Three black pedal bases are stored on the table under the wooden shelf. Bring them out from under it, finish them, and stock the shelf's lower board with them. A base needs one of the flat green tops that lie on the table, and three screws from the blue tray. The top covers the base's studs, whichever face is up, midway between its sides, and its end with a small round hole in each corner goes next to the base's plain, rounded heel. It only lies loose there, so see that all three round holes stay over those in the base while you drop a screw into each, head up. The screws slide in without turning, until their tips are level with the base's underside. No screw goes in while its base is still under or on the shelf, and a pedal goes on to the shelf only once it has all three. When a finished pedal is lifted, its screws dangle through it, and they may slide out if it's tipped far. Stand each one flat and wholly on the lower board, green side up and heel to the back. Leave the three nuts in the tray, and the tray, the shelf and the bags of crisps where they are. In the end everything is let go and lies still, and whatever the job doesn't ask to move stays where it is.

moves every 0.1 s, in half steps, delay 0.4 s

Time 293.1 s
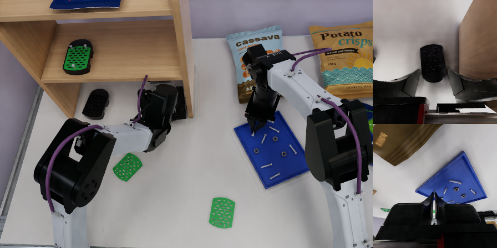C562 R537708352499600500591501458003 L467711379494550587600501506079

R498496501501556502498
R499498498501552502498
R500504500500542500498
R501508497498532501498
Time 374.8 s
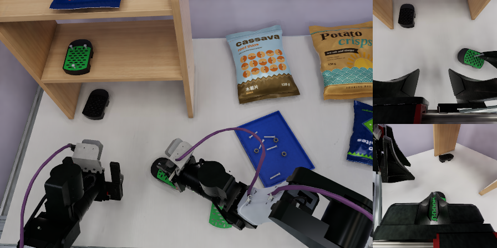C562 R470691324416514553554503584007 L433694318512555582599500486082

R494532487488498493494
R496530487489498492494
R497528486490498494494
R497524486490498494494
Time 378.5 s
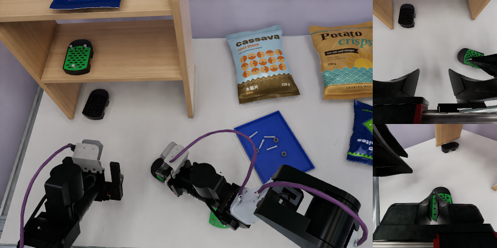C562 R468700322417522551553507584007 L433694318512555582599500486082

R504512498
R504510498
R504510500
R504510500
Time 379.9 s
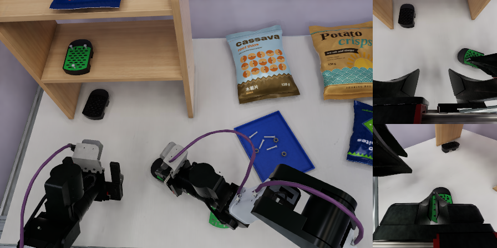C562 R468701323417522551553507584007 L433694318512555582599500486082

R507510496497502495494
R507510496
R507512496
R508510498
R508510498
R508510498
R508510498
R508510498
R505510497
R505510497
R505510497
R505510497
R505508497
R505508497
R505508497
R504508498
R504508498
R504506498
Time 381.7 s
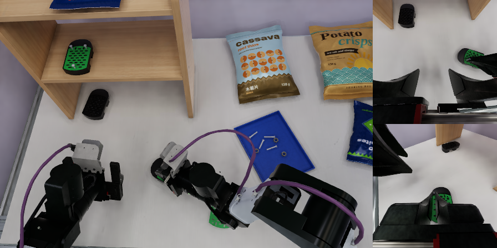C562 R468701323416522550553508585007 L433694318512555582599500486082

R504506498
R504506498
R504506498
R504506498
R503506501
R502506499
R502506499
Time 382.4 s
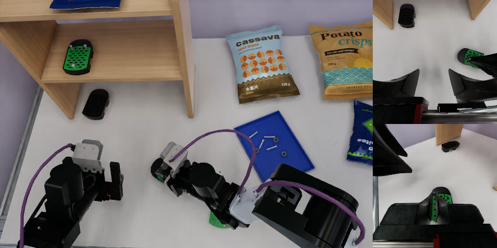C562 R468701323417523550553508584007 L433694318512555582599500486082

R502506499
R502506499
R502506499
R497492504502500504494
R494478505506500508494
R490470507507500510494
R488462508509500513494
R487452509510500515494
R487442509511500517494
R487430509513500518494
R487420509514498520494
R487416509514498520494
R484412508514498520494
R484416508512498521494
R484418508511498519494
R482414509513498522494
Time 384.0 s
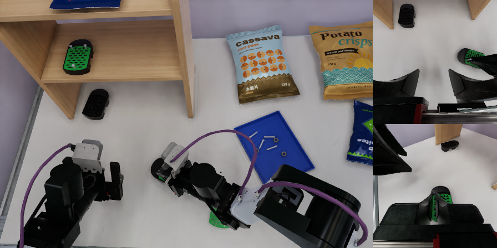C562 R469701322417524551554507584007 L433694318512555582599500486082

R478410509514498524494
R477420511514498524494
R477428511514496524494
R475430512514496524494
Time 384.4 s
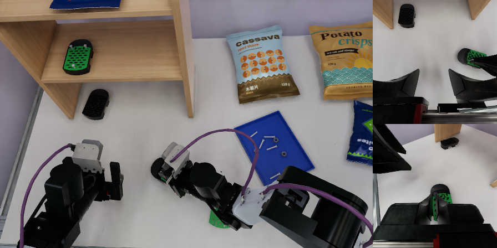C562 R470701322418527551554507584007 L433694318512555582599500486082

R474434511513496522494
R476440510512496521494
R477446511512496521494
R477448511512496521494
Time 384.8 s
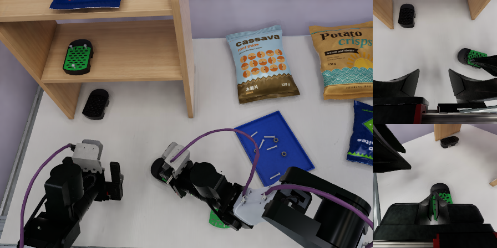C562 R471701321418528551554507584007 L433694318512555582599500486082

R476452510511496519494
R477458511511496519494
R477458511511496519494
R477456511511496519494
R477456511511496519494
R477456511511496517494
R476456510511496517494
R476456510511496517494
R477456511511496517494
R478458511511498517494
R478458511511498517494
R480458510508498516494
R482458509507498514494
R482458509507498514494
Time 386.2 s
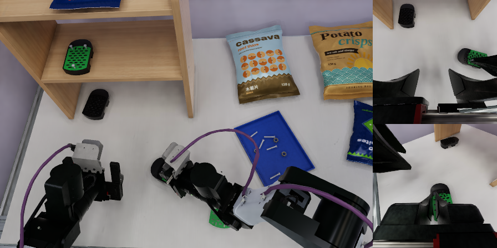C562 R471701321418527551554507584007 L433694318512555582599500486082

R484460508507498514494
R486460507506498513494
R487462506506500513494
R491468504505500511494
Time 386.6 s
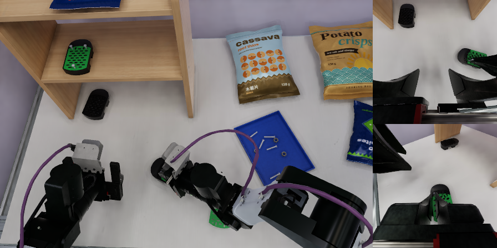C562 R470701322418526551554507584007 L433694318512555582599500486082

R495476503504500507494
R499484503
R500490500
R500492500
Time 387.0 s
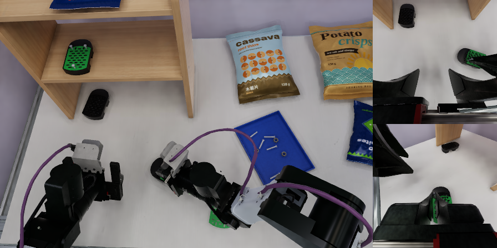C562 R468698322417522550553507585007 L433694318512555582599500486082

R500492500
R501492502
R500492500
R500492500
R499494498
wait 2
R503504501
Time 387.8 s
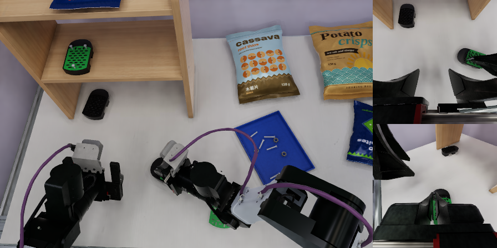C562 R468697323416520551553507585007 L433694318512555582599500486082

R503504501
R502504499
R501504497
R502504499
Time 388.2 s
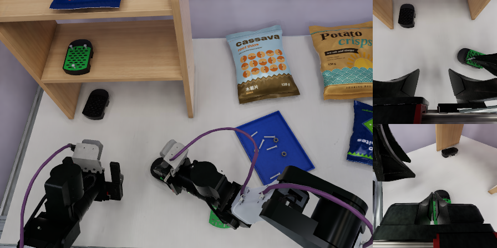C562 R468696323416519551553507585007 L433694318512555582599500486082

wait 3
R499482498504500503494
R499462498505500506494
R510446502505502506494
R521438506504506503494
R546470508494512487494
R571508512483516470494
R590546516472520456494
R604574516465524446494
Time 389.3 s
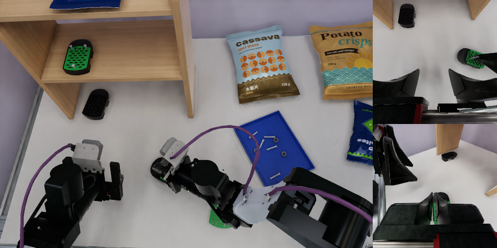C562 R467689323415515551552507585007 L433694318512555582599500486082

R607584514463524442494
R605582511461524443494
R604570511460524446494
R602560512461524448494
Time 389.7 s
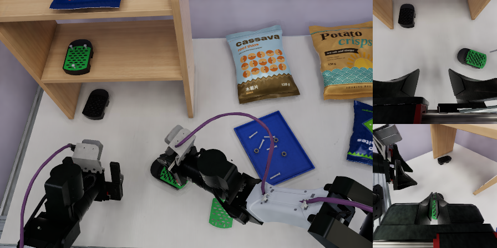C562 R474681325419522554557507582007 L433694318512555582599500486082

R604556511459524449494
R606556508457522450494
R608556503456522450494
R609556500455522453494
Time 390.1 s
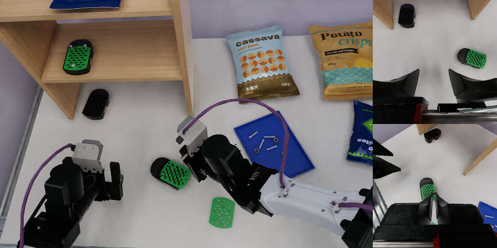C562 R488687327433548556567506574007 L433694318512555582599500486082

R609558495453520454494
R608564494450520453494
R609572491446518453494
R609574486443516452494
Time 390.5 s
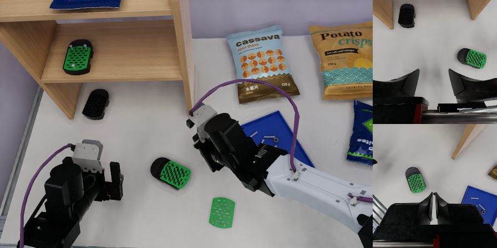C562 R501689331449568553575505566007 L433694318512555582599500486082

R608568485442516455494
R607562483441514458494
R607558481440512460494
R607556477439512461494
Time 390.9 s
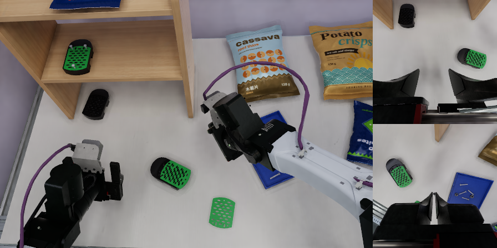C562 R515691334467584544583504555007 L433694318512555582599500486082

R602558472439510466494
R591556468440508469494
R568548462450502475494
R548550461455498480494
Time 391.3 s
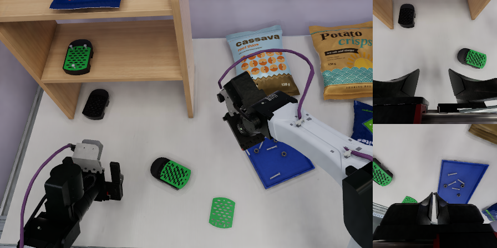C562 R528695337484595527589502545007 L433694318512555582599500486082

R534550461461496484494
R524548466466496485494
R522550467470496488494
R518546469472494489494
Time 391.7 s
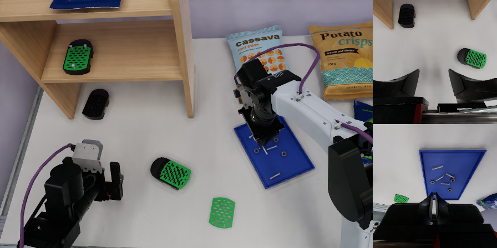C562 R540700339496600509593500537007 L433694318512555582599500486082

R515544472475494490494
R514542475478496491494
R514544475478496491494
R514544475478496491494
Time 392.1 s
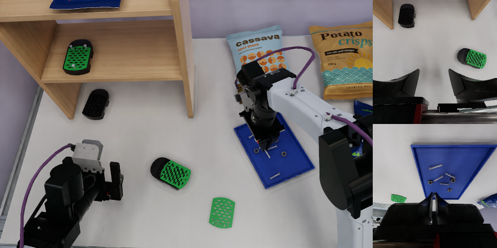C562 R541703337500600500593500537007 L433694318512555582599500486082

R514542475478496491494
R514536475480496492494
R514530473480496492494
R514524475483496493494
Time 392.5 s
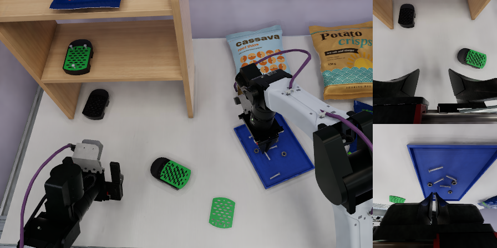C562 R541706337501600497593500538007 L433694318512555582599500486082

R514524475483496493494
R514524475483496493494
R514524475483496493494
R513522476484496495494
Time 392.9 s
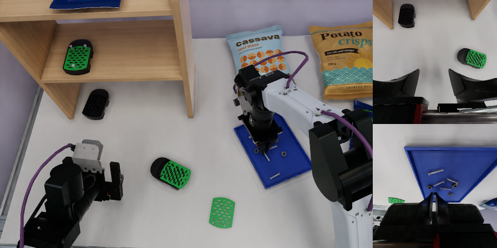C562 R541708337501600496593500538007 L433694318512555582599500486082

R509514482488498495494
R506504490495498498494
R503498496
hold
hold
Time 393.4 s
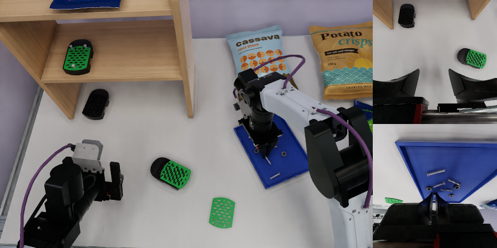C562 R543711335504599490592500539007 L433694318512555582599500486082

hold
hold
R500498500500500500514
R500498500500500500509
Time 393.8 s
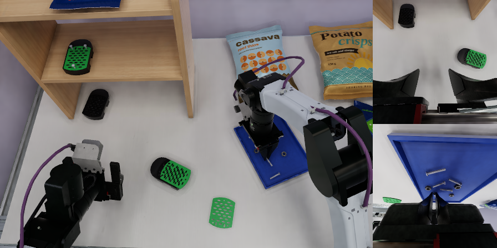C562 R543711334505599488592501540007 L433694318512555582599500486082

R500498500500500500507
hold
hold
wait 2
R498486501505500502500
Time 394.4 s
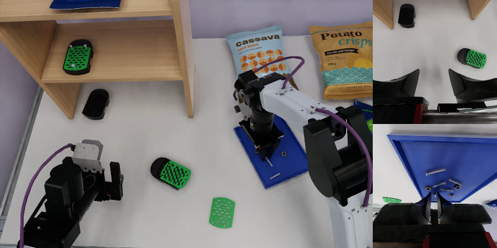C562 R543711334505599488592501540015 L433694318512555582599500486082

R499474503508500503500
R488462499516498505500
R476450496522494509500
R450450489531484514511
R423458489538476519511
R424476491532478515508
R416482492533476517508
R414484498537476520508
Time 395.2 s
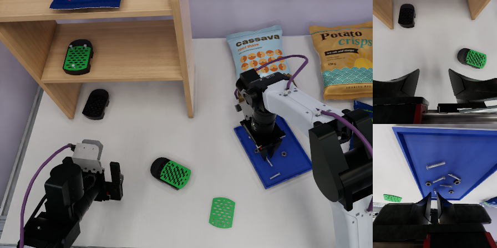C562 R543707333503600492592500540016 L433694318512555582599500486082

R429486497531480518506
R418476496536476523509
R407468501538474528509
R422474500532478524506
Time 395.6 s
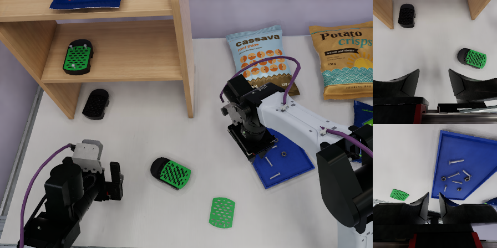C562 R534703330497600504586500550030 L433694318512555582599500486082

R411470497533476526509
R405468498535474530508
R420474497530478525506
R410468493532476529509
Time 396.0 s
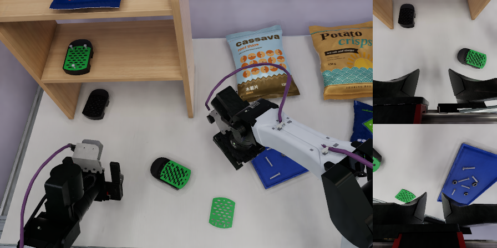C562 R524702327488598516580500560041 L433694318512555582599500486082

R402462495534474532508
R416466497530478530506
R407462492530474534509
R403458494531474536508
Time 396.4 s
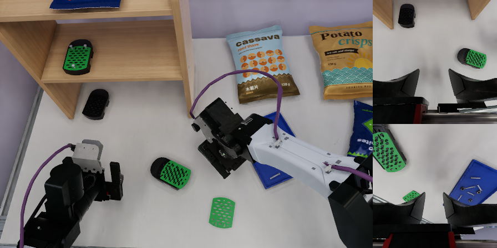C562 R515699325477594524573500568050 L433694318512555582599500486082

R412462494527476533506
R412466492526476534508
R417474494525478532508
R424478495524480531505
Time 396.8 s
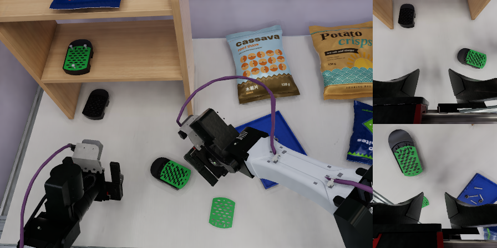C562 R505697323465589530566500575062 L433694318512555582599500486082

R428478495521482530500
R441476498519486526500
R451482500516488523500
R457488499514490520500
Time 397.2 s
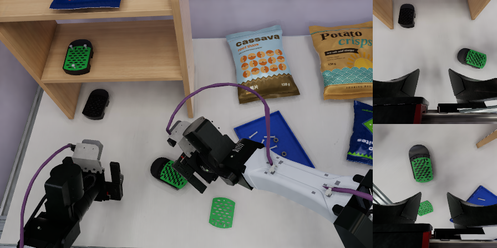C562 R496697321454582533558500581072 L433694318512555582599500486082

R459492498513490518500
R460496495512490516500
R462502494511490517500
R463506493510490515500
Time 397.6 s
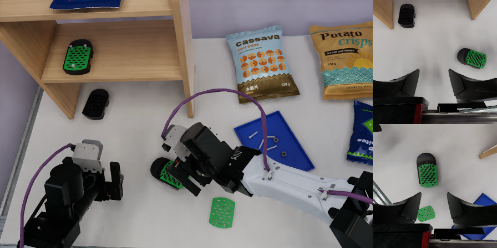C562 R492697321447577534554500584073 L433694318512555582599500486082

R466506494509492513500
R469504495508492512500
R471504494507494510500
R475504494506494508500
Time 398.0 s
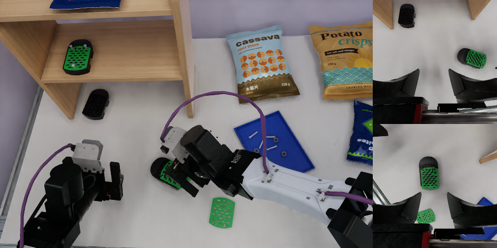C562 R489697321443574535552500585073 L433694318512555582599500486082

R479506493504494507500
R479506493504494507500
R479506493504494507500
R481504494504496505500
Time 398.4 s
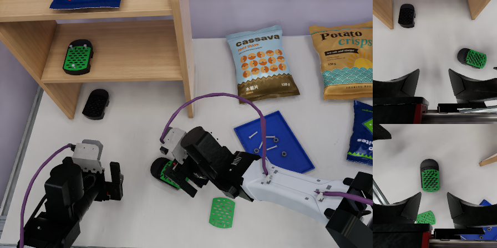C562 R488697321441572536551499586073 L433694318512555582599500486082

R486500498504498505500
R490494503
R496494506
R500496504
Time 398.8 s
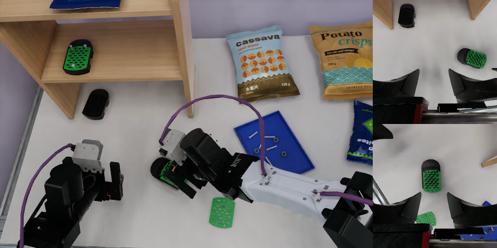C562 R487698320440572535550500587073 L433694318512555582599500486082

hold
R504500503
R504500503
hold
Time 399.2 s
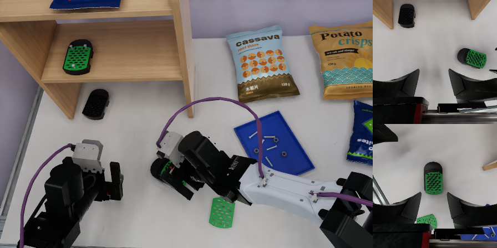C562 R485698320438570535549499587073 L433694318512555582599500486082

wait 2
R488512508499500498500
R478522513496498497500
R474524515
R467514519499498498500
R467500519
R465494519
R469496515
